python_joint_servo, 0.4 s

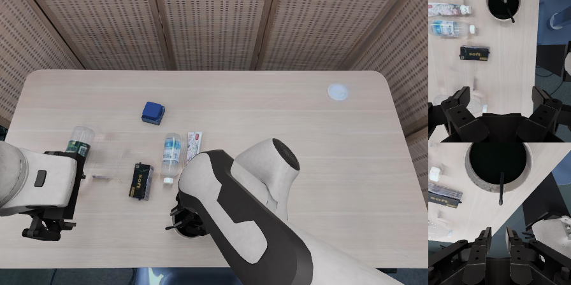R joints 11 -3 18 -147 62 128 3, 319 70 176, -28 63 -73, -92 -40 0, 22. L joints 0 -42 1 -153 0 112 45, 332 256 320, 1 -1 -100, -100 -3 -1, 85. Camera 266 -16 808, 37 1 -93, 4 -100 0
right.servo_j([0.195, -0.049, 0.306, -2.567, 1.085, 2.237, 0.051])
right.gripper.move(0.022)
left.servo_j([0.008, -0.725, 0.012, -2.668, -0.004, 1.957, 0.780])
left.gripper.move(0.085)

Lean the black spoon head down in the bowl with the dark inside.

right.servo_j([0.198, -0.053, 0.307, -2.568, 1.085, 2.237, 0.054])
